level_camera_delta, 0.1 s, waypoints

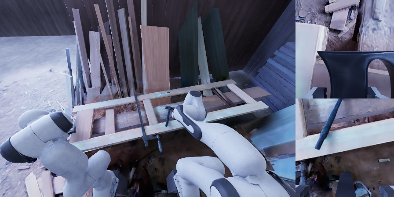R 275 744 471, -1 100 2, 100 1 3, 77. L -696 909 437, 1 100 -7, -40 7 92, 39. Camera 1059, 0 74 68, 100 1 0

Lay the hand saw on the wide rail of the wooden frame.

R500500500500500500501 L544502500500518501461
